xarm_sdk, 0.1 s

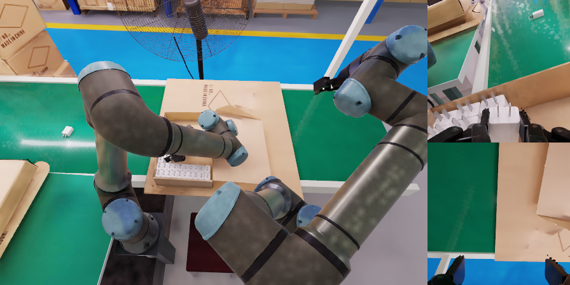R 378 -359 417, 49 2 -87, -3 100 0, 88. L 306 219 80, -18 87 -46, 91 -2 -40, 34. Camera -193 14 945, 56 1 -83, 3 -100 1
right.set_servo_cartesian([377.7, -358.9, 416.7, 179.7, 29.2, -178.6])
right.set_gripper_position(850)
left.set_servo_cartesian([305.7, 218.7, 79.5, -138.8, -52.2, 53.9])
left.set_gripper_position(330)

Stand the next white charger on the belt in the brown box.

left.set_servo_cartesian([307.5, 219.7, 79.1, -138.7, -52.2, 53.9])
left.set_gripper_position(476)
